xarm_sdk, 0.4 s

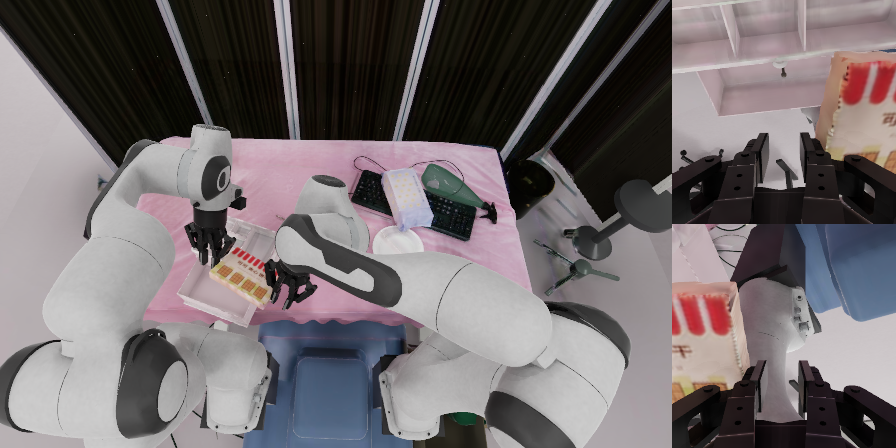R 136 109 317, -49 32 -81, -47 -88 -6, 25. L 228 296 322, -56 13 -82, -35 -93 9, 25. Camera -112 -8 1159, 48 -1 -88, 3 -100 2
right.set_servo_cartesian([136.3, 108.9, 316.7, -175.5, 35.3, -25.2])
right.set_gripper_position(247)
left.set_servo_cartesian([228.0, 296.3, 322.4, 173.6, 34.8, -24.4])
left.set_gripper_position(247)

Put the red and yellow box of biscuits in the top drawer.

right.set_servo_cartesian([125.6, 155.0, 318.8, -173.8, 36.4, -22.7])
right.set_gripper_position(252)
left.set_servo_cartesian([197.3, 328.2, 319.5, 172.6, 36.4, -22.2])
left.set_gripper_position(249)
